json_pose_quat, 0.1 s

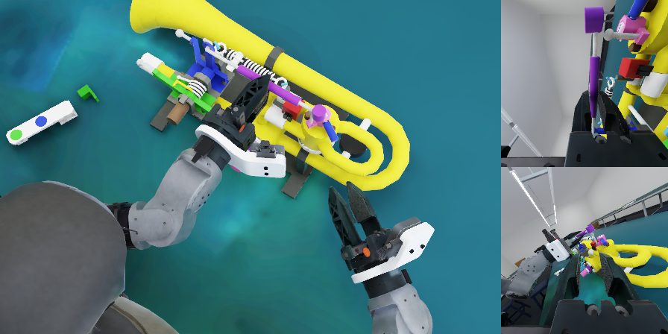R 289 -178 185, 68 71 15, 68 -55 -50, 26. L 382 -36 201, 98 -20 1, 0 -7 -100, 10. Camera 6 -175 949, 33 14 -93, 40 -92 0
{"right": {"position": [0.289, -0.178, 0.185], "rotation": [0.468, -0.646, -0.092, -0.596], "gripper": 0.026}, "left": {"position": [0.382, -0.036, 0.201], "rotation": [0.431, -0.462, 0.528, -0.567], "gripper": 0.010}}

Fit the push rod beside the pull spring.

{"right": {"position": [0.289, -0.177, 0.185]}, "left": {"position": [0.386, -0.027, 0.202], "rotation": [0.450, -0.477, 0.511, -0.555], "gripper": 0.000}}
